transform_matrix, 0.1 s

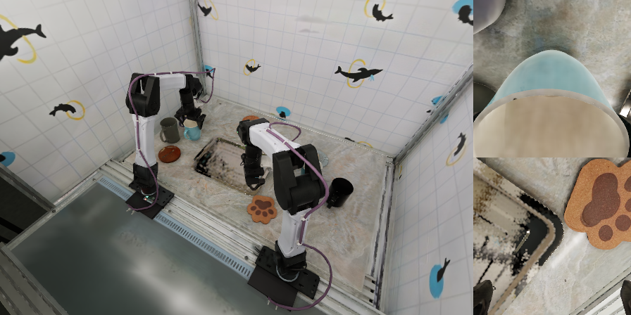R 207 -61 116, -1 -1 -100, -79 -61 1, 96. L 368 365 88, -1 0 -100, 17 -99 0, 95. Camera -249 -264 783, 58 34 -74, 51 -86 0
right matrix: 0.611 -0.791 -0.006 0.207 -0.791 -0.611 -0.010 -0.061 0.004 0.011 -1.000 0.116; gripper: 0.096
left matrix: 0.986 0.165 -0.013 0.368 0.165 -0.986 -0.001 0.365 -0.013 -0.001 -1.000 0.088; gripper: 0.095

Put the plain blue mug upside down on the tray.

right matrix: 0.611 -0.792 -0.007 0.207 -0.792 -0.611 -0.011 -0.061 0.004 0.012 -1.000 0.116
left matrix: 0.986 0.165 -0.014 0.370 0.165 -0.986 0.000 0.365 -0.014 -0.003 -1.000 0.087; gripper: 0.096
